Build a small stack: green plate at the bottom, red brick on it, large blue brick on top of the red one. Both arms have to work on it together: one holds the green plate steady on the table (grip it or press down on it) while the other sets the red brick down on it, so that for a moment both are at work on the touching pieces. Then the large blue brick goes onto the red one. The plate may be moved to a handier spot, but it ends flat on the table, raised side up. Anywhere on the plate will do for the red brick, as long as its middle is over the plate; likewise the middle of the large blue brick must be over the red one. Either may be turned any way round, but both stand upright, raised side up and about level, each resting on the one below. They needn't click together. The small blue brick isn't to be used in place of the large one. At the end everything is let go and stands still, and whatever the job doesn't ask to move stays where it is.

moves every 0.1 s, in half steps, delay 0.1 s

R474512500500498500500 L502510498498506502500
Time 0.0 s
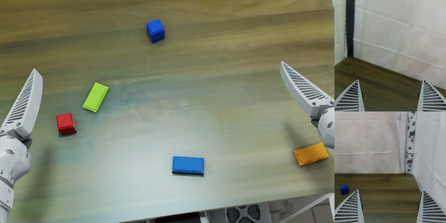C568 R566665340487541590599501514119e566616179 L438658325488535593592469524119e475617165

R447524502500496500500 L504522499495510505500
R439528503500494498490 L510528499495512505494e435504489
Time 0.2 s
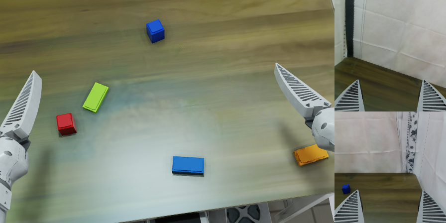C568 R563667340486541590599502514119e567616179 L437660325489536593593470523119e473618165

R437528505500494498490 L510528499495514505494e423500487
R435528505500494498500 L510526499495516507500
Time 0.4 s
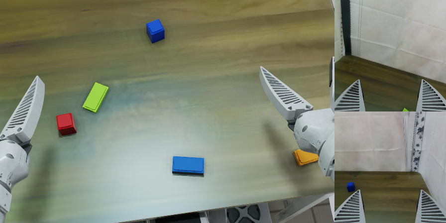C568 R554671340484542590599501517108e568617179 L438663324493538592595473518113e466618164

R459518504 L508518501497510504500
R459518504502496500494 L508520501498510502495
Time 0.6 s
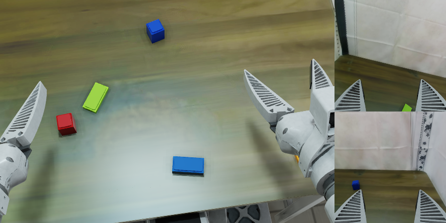C568 R549673340483542589598501518108e568618180 L439665324496539592596475515113e462618163

R443524504502494500494 L508524499495512503495e450498499
R435528505500492498500 L510528499495514505500e443498500
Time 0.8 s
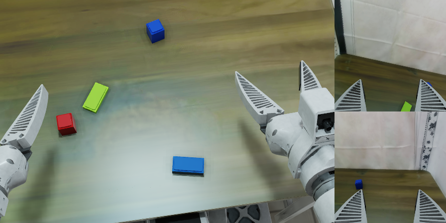C568 R543676340481542589598502520102e568620181 L439667324499540592596476512108e458618163

R459518506 L506520499497510506500
R459522504500494498495 L506516501497510504500
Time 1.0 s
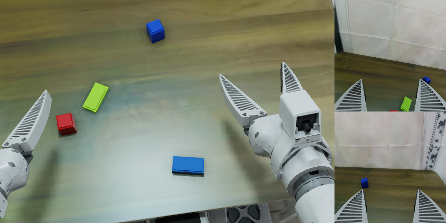C568 R538677341479541589598501522102e568622182 L440670324502542591597478508108e454618163

R443530502498488498495 L504520501495512505500
R435532505500486498500 L508528499495512505500
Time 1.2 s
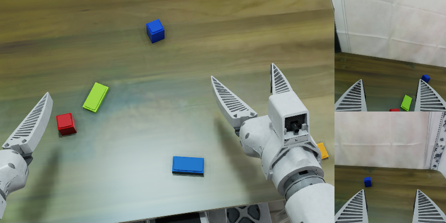C568 R534679341478542588597501524099e568623183 L440671324503542591598480506108e453619164

R457520504500490498500 L508520499497508504500
R455518504500488498500 L504518499497510504492
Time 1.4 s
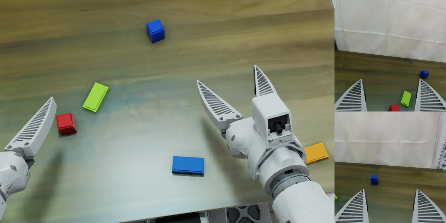C568 R528683341474542587596500529097e569627185 L441674323506544589598482502108e449619164

R439526503498482498500 L504522501495512505492
R433534502498478498500 L504526501495514507500
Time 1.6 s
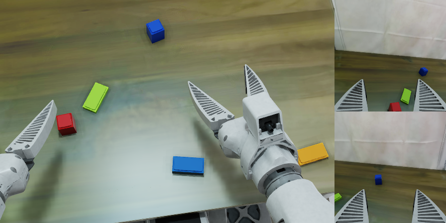C568 R522685341469542585594500535097e570629188 L441676323509545589599483498100e447619165

R457522502500484498500 L504520499497510506500
R455522502498482498495 L502522498495510505500
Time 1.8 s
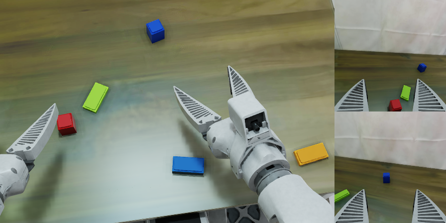C568 R518687341464543583592500539097e571632190 L441678323511547588599485495100e444620166

R439528501498474498495 L504526499495514505500
R441528504498474498500 L504530499495514507500
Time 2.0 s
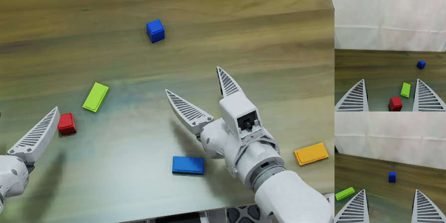C568 R513689341459543580589500546094e572635192 L442680323514548587599486492100e442620167

R443530504498472498500 L504534499495514509492
R437532503498468498500 L507536497495518509492
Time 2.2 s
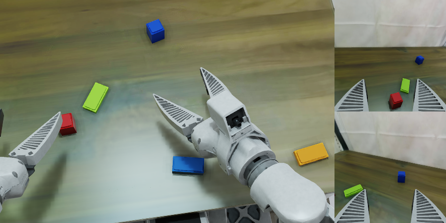C568 R505693341449544574582500557093e575640198 L443684323517551584598489486096e437620168

R457522506498476498500 L504526499495514505500
R459520506499474496500 L502526500495514507500
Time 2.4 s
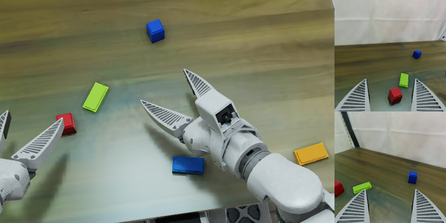C568 R499695341443545569577499564093e577644203 L443687322521553582598491481092e434621170

R443528504497466495500 L504536499493518509500
R436532507496462497500 L505544497492520511492
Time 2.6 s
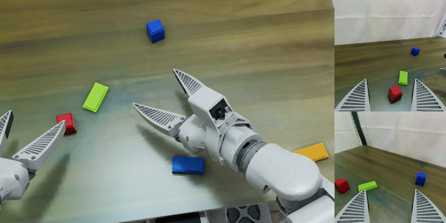C568 R494698341436547561568499573093e579648210 L444691322525555580597493475092e430621172

R438528507498464498500 L503542496492520511492
R463516507500476498500 L504526499495514507500
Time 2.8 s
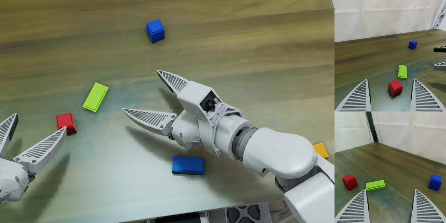C568 R487701341428548551558500582093e581652219 L444695321528558576595495469084e426621174

R471512506500480498500 L504520501497512506496
R465514501498480498500 L506524499495512505500
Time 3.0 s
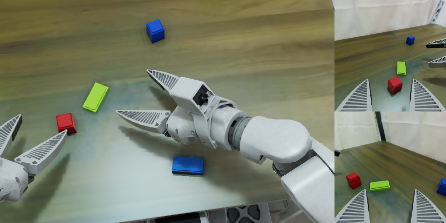C568 R485703341426548547554499584093e582654223 L445696321529559575594497466083e423621176

R467512505500482498500 L504522501497510506500
R473510504500484500500 L504518499497508506500
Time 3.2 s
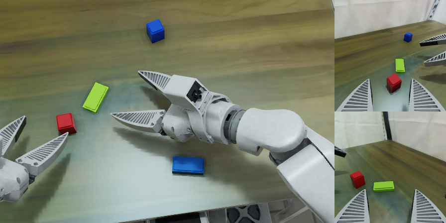C568 R482704341424549542548499588093e583656228 L445699321531561573593498463080e421621177

R481506503500488500500 L502512498497506504500
R483502504500492500500 L502510500498506502500
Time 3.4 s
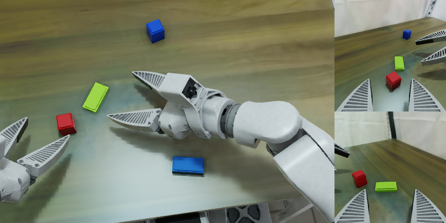C568 R479705341422549538543499590093e583657232 L445700321532562572592499461080e420621179

R484504500500492500500 L500512498
R486504498498492500500 L502510498497504504500
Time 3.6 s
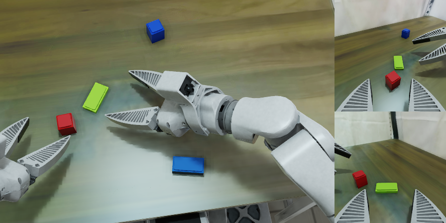C568 R478706342421550536541499591093e583657235 L445701321533563571591499459080e419621180

R486502500498492502500 L502508500
R486504500500492500500 L502508500500504502500
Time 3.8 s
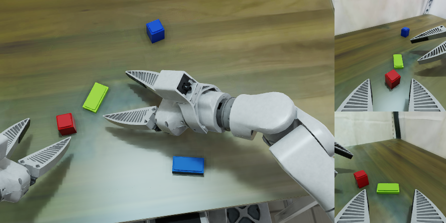C568 R476706342420550533538500592093e583658237 L446702321533563570591499458080e418621180

R486504500500492500500 L500510498500504502500
R488502500500494500500 L502508500500504502500
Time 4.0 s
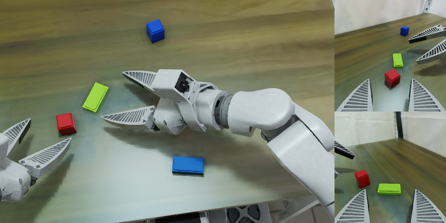C568 R475707341419550531536500593093e583658239 L446703321533564570590500457080e418621181

R494500501 L502504500
R496498499
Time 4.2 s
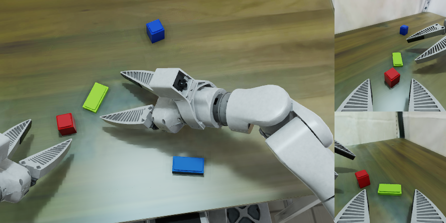C568 R475707342419550530535500594093e583658240 L446703321533564569590500457080e417621181

hold
hold
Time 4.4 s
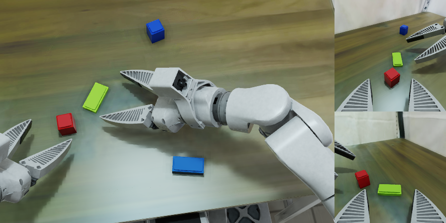C568 R475707342419550530535500594093e583658241 L446703321534564569590500456080e417621181

hold
hold
hold
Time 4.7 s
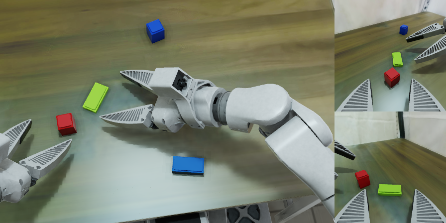C568 R474707342419550530535500594093e582658241 L446703321534564569590500456080e416622182

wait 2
R488514502500504500495 L508512513500510500495
R477526505500510500495 L516526527500518500495
R474526512500508500495 L513526534500514502495
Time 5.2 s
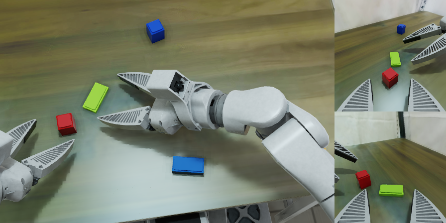C568 R472709342419550531536500593089e581659240 L448706322537564567588499452076e415622184

R476522511500504500495 L510520532502506502495
R481516517502504498495 L506518525500504500495
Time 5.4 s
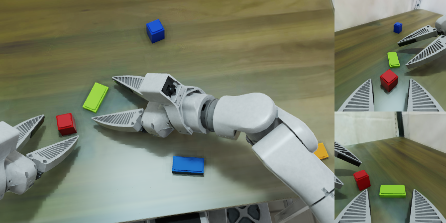C568 R469712342420550532538501592083e578659240 L450709326540564565585500448071e412625189

R486510516 L503514521
R490508513 L504508517502502500500
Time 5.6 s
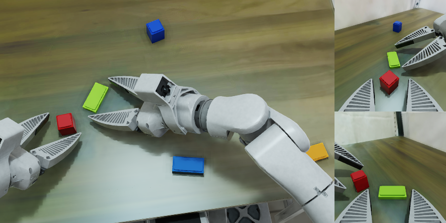C568 R468713343420550533539501592082e577659241 L450710327541564565585500447069e411626191

R492506511502502498495 L504508513502502500495
R492506511502500498495 L502508512500500502495
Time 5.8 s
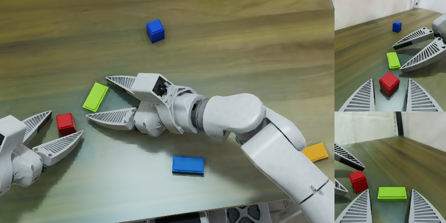C568 R466714343420550533539501592078e576659241 L451712329542564565584500446066e411627193

R494506511502500500495 L503506510
R495506509 L501508508
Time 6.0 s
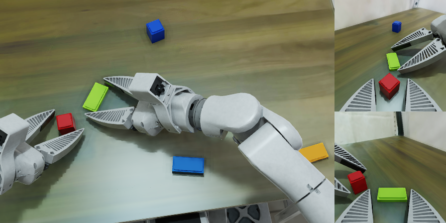C568 R465714344420550533539501592075e575659242 L452712330541564565584500446064e411628194

R493504507 L501508508
R493504509 L499510508
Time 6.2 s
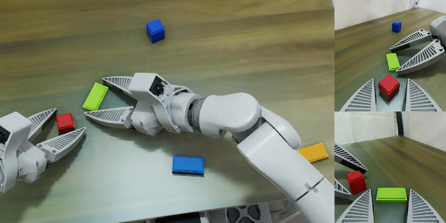C568 R464715344420550533538501592073e574660242 L453713331541564565584500446064e411629195

R495502507 L497508506
R499502506502502498495 L496504501500500500495
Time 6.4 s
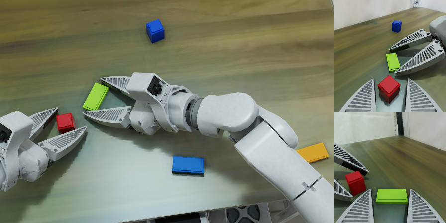C568 R464715345420550533539501592073e574660243 L453713331541564565584500446064e411629196

R501500506502502498495 L496502499500500500495
R501500504500502498495 L498500502500500500495
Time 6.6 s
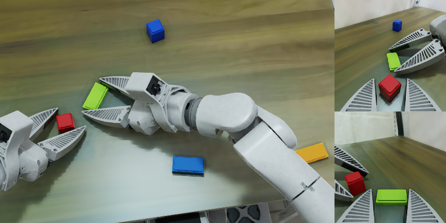C568 R464715345420549533539501592069e574660243 L453714331541564565584500446060e411629196

R503502505500500498495 L498500502500498500495
R503502505500500498495 L498500500500498500495
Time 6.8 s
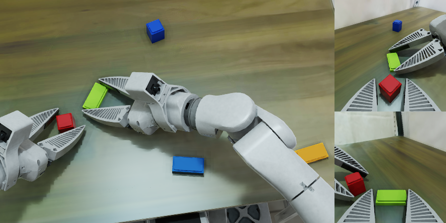C568 R463715345420550534539500592064e574660243 L453714331541564565584500446055e411629196

R504502503500500498495 L498500500500500500495
R502502500500500498495 L498500500500500500495
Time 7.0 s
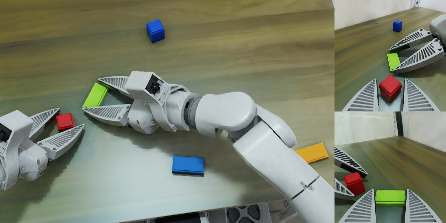C568 R464715345420550534539500592061e573660243 L453713331541564565584500446052e411629196

R502502500500500500495 L500500500500500500495
R502502500500500500495 L500500500500500500495
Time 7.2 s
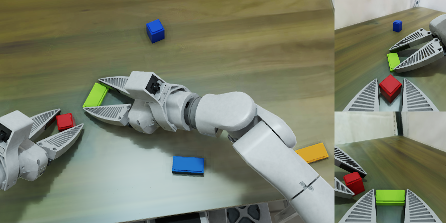C568 R464715345420550534539500592060e573660243 L453714331541564565584500446048e411629196

R500500500500500500495 L500500500500500500495
R500500500500500500507 L500500500500500500495
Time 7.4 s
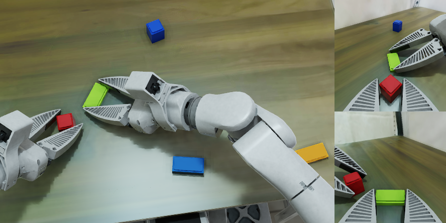C568 R464715345420550534539500592060e573660243 L453714331541564565584500446047e411629196

L500500500500500500495
L500500500500500500507
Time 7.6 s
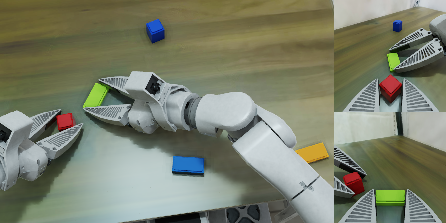C568 R464715345420550534539500592060e573660243 L453714331541564565584500446047e411629196

hold
hold
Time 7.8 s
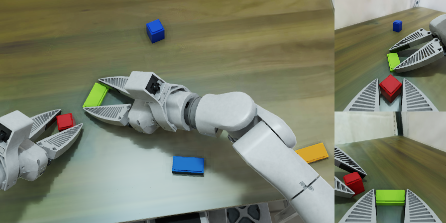C568 R464715345420550534539500592060e573660243 L453714331541564565584500446047e411629196

hold
R500502500 L503476505500498500500
L507450509
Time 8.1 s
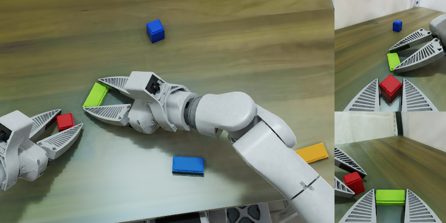C568 R464715345420550534539500592060e573660243 L452713332541564565584501446047e411629196

L521442523500492498500
L530444533498488498500
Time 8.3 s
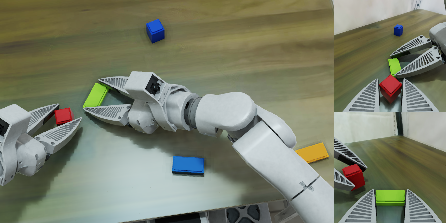C568 R464715345420550534539500592060e573660243 L453706334539564566586501449047e411630196

L531448535500488498500
L536470546500486500500
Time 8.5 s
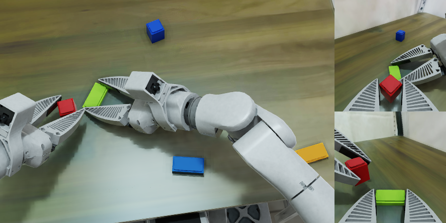C568 R464715345420550534539500592060e573660243 L456701337536565567588501452047e412633198

L545490555500484498500
L535490554502486498500
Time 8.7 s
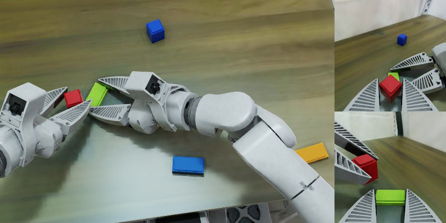C568 R464715345420550534539500592060e573660243 L460701340533565568590500456047e414636201

L519508537502492500500
L509526522
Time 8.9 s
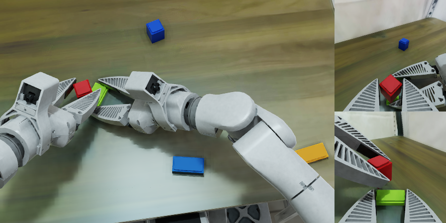C568 R464715345420550534539500592060e573660243 L464702345530565570592500460047e417641205

L504530515
L504522513
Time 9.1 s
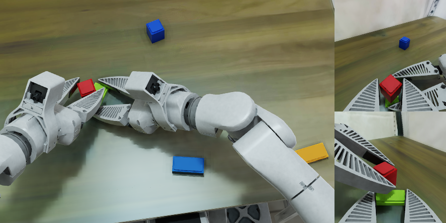C568 R464715345420550534539500592060e573660243 L464705346530565570592500460047e417642207

L503514510
L501512508
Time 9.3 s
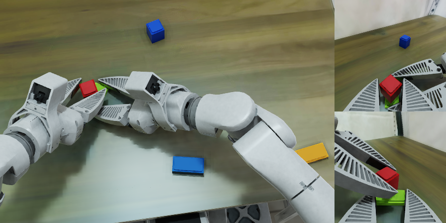C568 R464715345420550534539500592060e573660243 L464707347530565570592500460047e418642207

L501512506
L501510504
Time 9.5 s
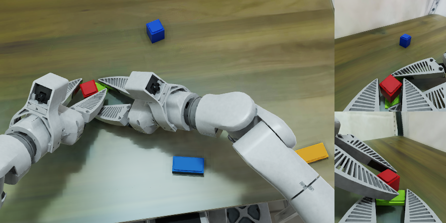C568 R464715345420550534539500592060e573660243 L464708347530565570592500460047e418642208

L501508504
L502506502
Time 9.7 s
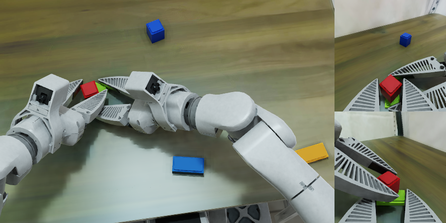C568 R464715345420550534539500592060e573660243 L464709347530565570592500460047e418642208

L500506502
L500510502
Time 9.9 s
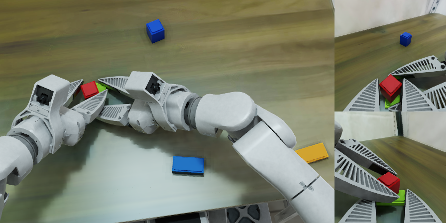C568 R464715345420550534539500592060e573660243 L464710348530565570592500461047e418643208

L502510500
L502508498
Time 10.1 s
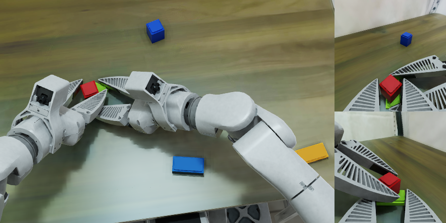C568 R464715345420550534539500592060e573660243 L464710348530564571592500461047e418643208

L502508498
L502506498
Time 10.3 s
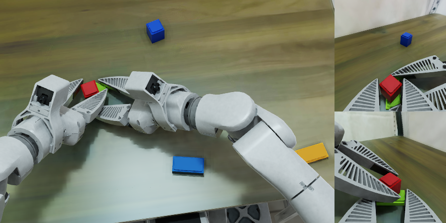C568 R464715345420550534539500592060e573660243 L464710348530564571592501460047e418643208

L501506496
L501508496
L501506496
L501506496
L501506496
L501506496
L501506496
L501506496
L501506496
L501506496
L501506496500498500515
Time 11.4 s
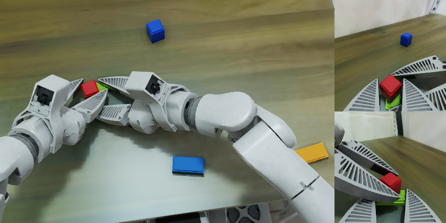C568 R464715345420550534539500592060e573660243 L464710348530564571592501461047e418643208

L501506496500498500515
L505506495498500498509
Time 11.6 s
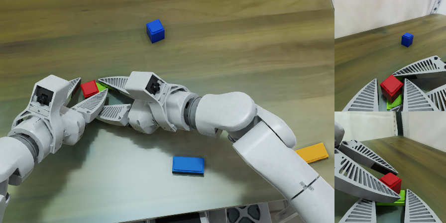C568 R464715345420550534539500592060e573660243 L463710349528564572592502462058e418643207

L509506493
L509506493
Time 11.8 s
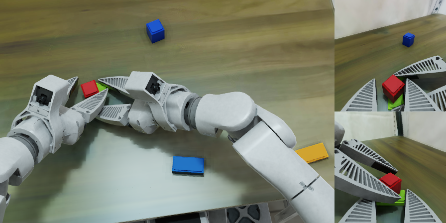C568 R464715345420550534539500592060e573660243 L463710349528563572592502462059e419643207

L509506493
R500502500500500500515 L503494478
R500502500500500500515 L497480463
